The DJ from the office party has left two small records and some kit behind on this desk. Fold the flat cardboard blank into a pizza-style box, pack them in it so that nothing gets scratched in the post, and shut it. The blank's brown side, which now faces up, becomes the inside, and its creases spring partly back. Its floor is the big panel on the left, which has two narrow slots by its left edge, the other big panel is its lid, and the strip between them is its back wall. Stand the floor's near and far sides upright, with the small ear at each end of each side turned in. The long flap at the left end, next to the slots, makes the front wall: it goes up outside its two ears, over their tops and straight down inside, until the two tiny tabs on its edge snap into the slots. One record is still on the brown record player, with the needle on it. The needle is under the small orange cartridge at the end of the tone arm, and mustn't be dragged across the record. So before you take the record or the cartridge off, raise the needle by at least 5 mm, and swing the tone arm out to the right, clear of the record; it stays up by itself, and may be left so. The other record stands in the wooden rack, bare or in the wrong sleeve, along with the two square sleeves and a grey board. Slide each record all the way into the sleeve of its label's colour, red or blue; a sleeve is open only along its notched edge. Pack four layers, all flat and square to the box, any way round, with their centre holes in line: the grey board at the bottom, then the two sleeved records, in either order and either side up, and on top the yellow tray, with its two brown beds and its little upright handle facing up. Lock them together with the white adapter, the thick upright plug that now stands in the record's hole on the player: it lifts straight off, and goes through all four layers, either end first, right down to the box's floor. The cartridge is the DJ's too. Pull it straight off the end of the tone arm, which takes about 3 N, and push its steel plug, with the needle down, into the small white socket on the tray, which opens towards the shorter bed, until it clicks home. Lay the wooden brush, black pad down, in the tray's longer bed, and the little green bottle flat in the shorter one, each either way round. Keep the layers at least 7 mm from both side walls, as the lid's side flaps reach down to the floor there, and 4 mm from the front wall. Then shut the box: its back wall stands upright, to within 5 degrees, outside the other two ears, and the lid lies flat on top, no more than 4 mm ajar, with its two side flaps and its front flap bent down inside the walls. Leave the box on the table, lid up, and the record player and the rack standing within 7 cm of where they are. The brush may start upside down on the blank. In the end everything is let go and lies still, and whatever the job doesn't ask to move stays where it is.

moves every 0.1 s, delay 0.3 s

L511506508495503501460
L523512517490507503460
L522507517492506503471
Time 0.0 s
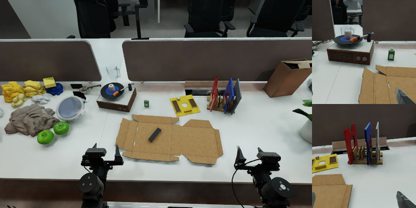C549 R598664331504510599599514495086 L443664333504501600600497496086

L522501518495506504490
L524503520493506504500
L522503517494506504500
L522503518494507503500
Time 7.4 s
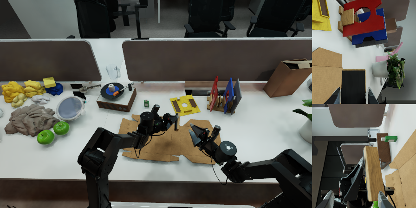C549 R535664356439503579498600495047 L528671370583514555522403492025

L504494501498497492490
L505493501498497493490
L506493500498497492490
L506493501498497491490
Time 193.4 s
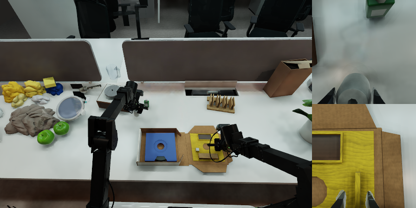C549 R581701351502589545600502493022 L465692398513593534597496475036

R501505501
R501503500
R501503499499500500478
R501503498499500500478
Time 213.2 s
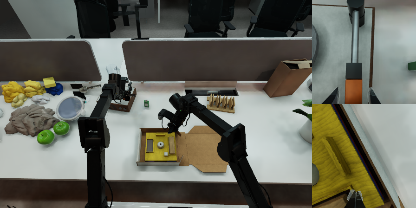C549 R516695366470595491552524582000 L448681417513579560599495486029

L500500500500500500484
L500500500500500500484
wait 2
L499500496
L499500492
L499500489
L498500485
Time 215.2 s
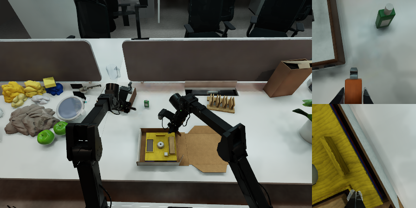C549 R516695366470595491552524582000 L455681396528580552592494460017

L522499471502517500490
L520499473501516500490
L521499472501516499490
L522501469500517499490
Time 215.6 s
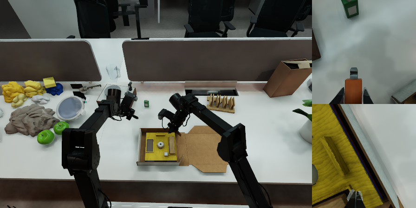C549 R516695366470595491552524582000 L462682385537580547583495444017

L520501471500515499490
L520501470500515500490
L522501467500517500490
L520501469500516499490
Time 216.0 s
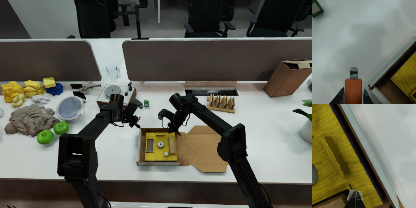C549 R516695366470595491552524582000 L469682376546580539570495429017

L520502469500516499490
L522502467499517499490
L520502469499515500490
L521502468499516499490
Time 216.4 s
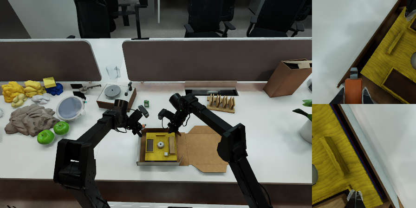C549 R516695366470595491552524582000 L476684365552580530555495417017

L521502466499516499490
L519502468499515499490
L520502468499516499490
L521504467499517499490
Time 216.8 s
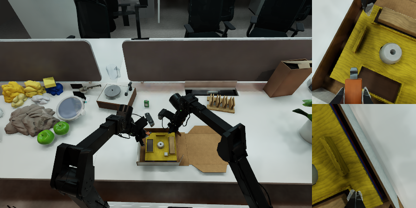C549 R516695366470595491552524582000 L483685355556580520539496408017

L519504469499515499490
L515509474498514499490
L510512481499512499490
L508514484498511499490
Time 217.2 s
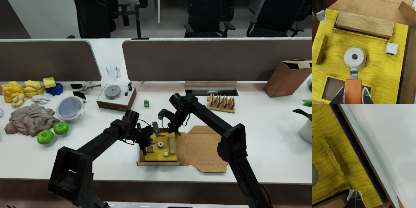C549 R516695366470595491552524582000 L490687345559581509521496402017

L507512488499510499490
L507509490499508499490
L505505493499505499490
L503504496499503498490
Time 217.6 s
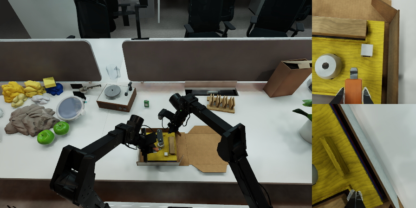C549 R516695366470595491552524582000 L494691339559581500507495400017

L502506497
L502507497
L502506497
L502505497
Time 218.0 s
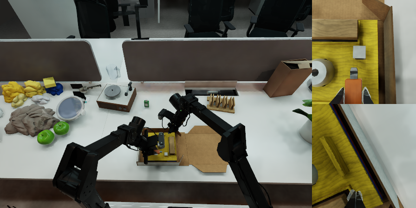C549 R516695366470595491552524582000 L495694338559581497502495400017

L501505497
L501503497
L502501497
L502500497
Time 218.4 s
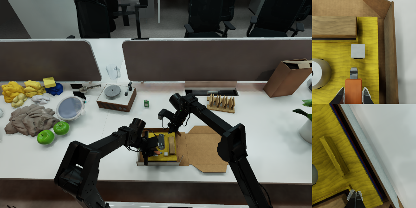C549 R516695366470595491552524582000 L495696338559581497501496400017

L502500497
L502500496
L501500496
L501500497
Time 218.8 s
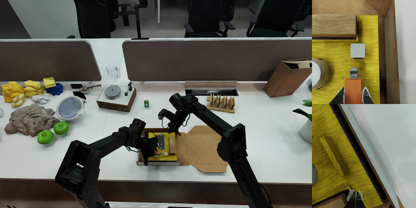C549 R516695366470595491552524582000 L495697338559581497501496400017

hold
hold
hold
hold
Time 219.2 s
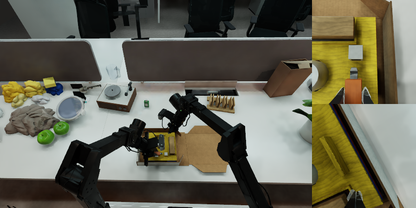C549 R516695366470595491552524582000 L496697337560580496500495400017

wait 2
R500502501 L501501500500499501490
R500503500 L502503500
R500509500 L502504501500499502490
R500512501 L502504502
R499510502 L502503503
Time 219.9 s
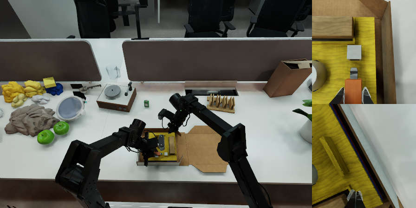C549 R516695366470595491552524582000 L496697337560580495500494400017

R499507502 L501501504
R499507501 L500500504
R499507501 L500500504
R499508501 L500500504
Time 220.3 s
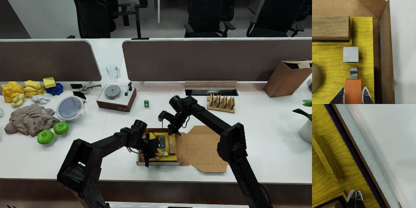C549 R516699366471595491552524582000 L497698336559580494500493400017

R499511501 L500499503
R499512501
R499512501
R499511501
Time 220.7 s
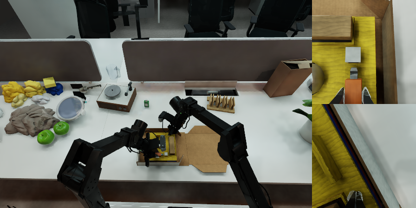C549 R516700366470595491552525582000 L497698337559581496501494400017

R499511501
R499511501
R499511501
R499511501
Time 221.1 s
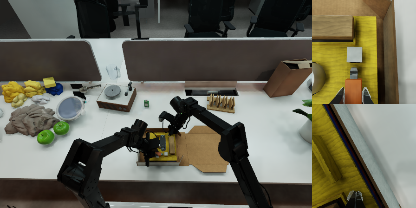C549 R516700366469595491552525582000 L497698337559581496501494400017

R499511501
R499511501
R499511501
R499511501
R499511501
R499511501
R499511501
R499511501 L503500500
R499511501 L507500500
R500511500 L509500500
R501511500 L508501501
R501511500 L506501501
R501511500 L507500501
R501511500 L508500501
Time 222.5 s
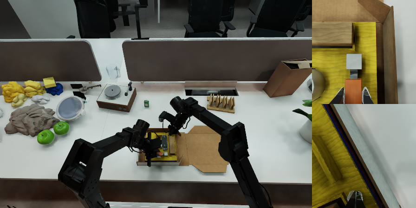C549 R516700366468594491552525582000 L499698337558581496501494400017

R501511500 L508500501
R501511500 L506500501
R501511500 L503500501
R501511500 L503500501
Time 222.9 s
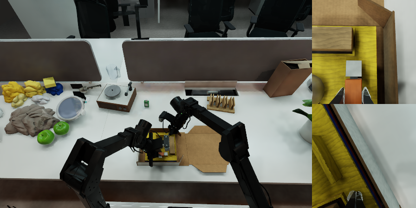C549 R516700366468594491552525582000 L501698337558582496501494400017

R501511500 L503500501
R501511500 L502500501
R501511500 L502500501
R501511499 L502499501
R501511499
R501511499
R501511499
R501511499
R501511499
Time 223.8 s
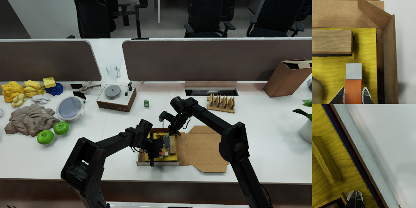C549 R516700366468594492552525582000 L501698337558581496502494400017

R501511499
R501512499 L501500501500500500514
R501511499 L500500501500500500510
R501511499 L500500500500500500508
R501511499 L495502496498500502500
R501511499 L495502496498500502500
R501511499 L496502496
R501495499 L497488497
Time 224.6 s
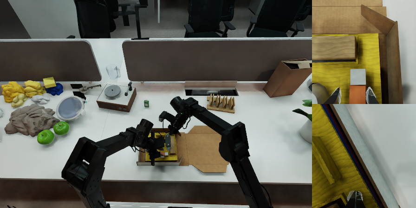C549 R516700366468594492552525582000 L503698338560580497501496400026

R502478498 L498474498
R502464497 L499464500
R501455497 L498465499
R514469490501497503540 L493475511500493500520
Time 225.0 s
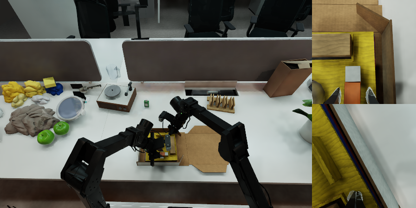C549 R516699366469595491552524582000 L502695337559581495501494400026

R528486482502495505540 L489484525501487498520
R526489488505495508540 L489491527502486498512
R523489495508495510540 L490491528503486497500
R524496490507494510538 L491490529504486497500
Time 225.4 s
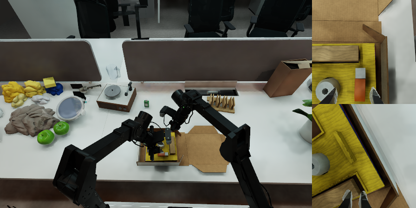C549 R520688364470595491551524583019 L502684340560580498504495400039

R529500487506493510523 L491488532505485496500
R530499489507494510508 L490487534505485496500
R530499488508493510500 L490487533504485496500
R529499487508493510500 L490488533504485496500
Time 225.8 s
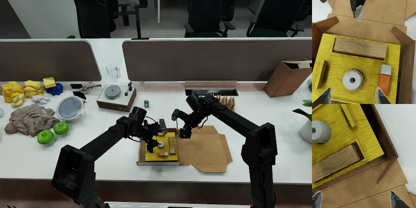C549 R532687359462592494545524586075 L498681349562578511521497402045

R530499487507493510500 L489491533504484497500
R530500487507493510500 L489492534504484497500
R530500487507493510500 L489492535504484496500
R530500486507493510500 L489496535504485496500
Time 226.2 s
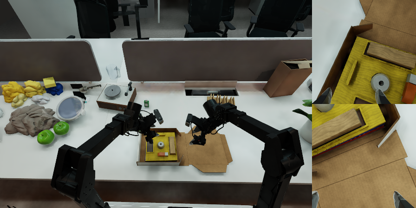C549 R545689354453588498538522590079 L494677359563574525538499408045

R530500485507493510500 L488499535505485496500
R531501485506493509500 L488500535505484497500
R531501485506493509500 L488502535505484496500
R531501483506493510500 L489505534505484496500
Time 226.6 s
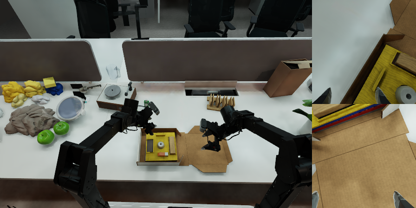C549 R558690348444583501531520593079 L491676370560570539554500416045

R530501482506493510500 L488506534505484496500
R517498488505495507500 L492503523504489498500
R517498488504495507500 L492505522503489498500
R522500486505494508500 L491507526504487497500
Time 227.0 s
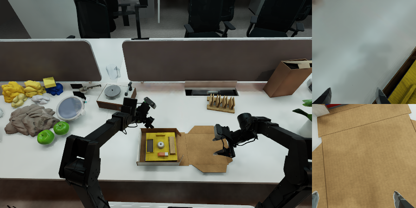C549 R571692343437577503524516596079 L487678381555565553569501427045

R531502482504494510500 L488511531505485496500
R517501486503495507500 L491504522504489497500
R517500487503495507500 L491503523505489497500
R522502486504495509500 L491506526505487497500
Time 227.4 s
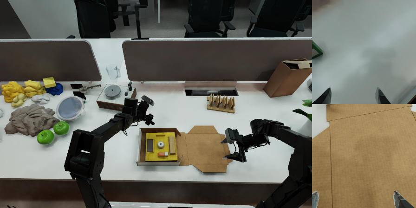C549 R580693339431573504518511598079 L485682388549562561578500437045

R531504483504495510500 L489510531505485497500
R517500488504496507500 L491504522504489498500
R511508490504495507500 L491502524505488497500
R511517491504494508500 L491504527506487496500
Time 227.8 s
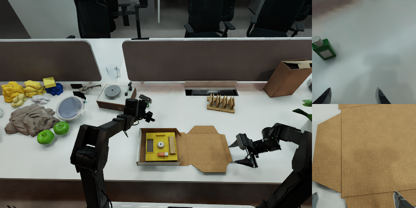C549 R590695335426567504513509599079 L483687395542559569586499449045

R513521490503495509500 L490507528505486496500
R508513493503496506500 L492504520504489497500
R502504496501498503500 L495500519505490498500
R499498497 L497501518504491498500
